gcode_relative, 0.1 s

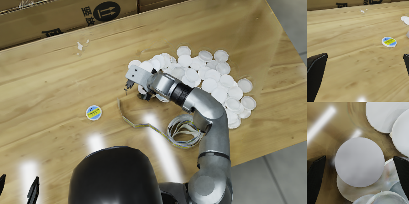R 379 -96 24, 39 21 -90, 70 -70 14, 71. L 152 286 164, 91 -33 -24, -33 -94 4, 82. Camera 65 -40 763, 32 -9 -94, -26 -97 0

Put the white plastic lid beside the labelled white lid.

T1 G91 G1 X-0.5 Y-0.4 Z0.3 A0.0 B0.0 C0.0 S65.7
